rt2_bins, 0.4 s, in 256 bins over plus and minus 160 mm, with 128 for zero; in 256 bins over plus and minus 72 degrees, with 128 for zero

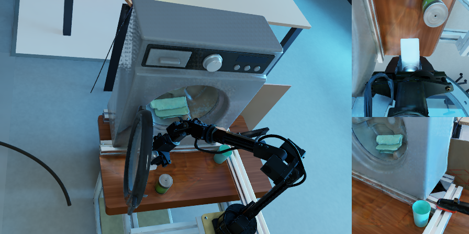R 214 215 137, -4 40 -91, -100 -10 0, 28. Camera -203 497 918, 54 -37 -75, -21 -93 31

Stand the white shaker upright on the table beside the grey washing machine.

0 132 105 128 128 128 124 255
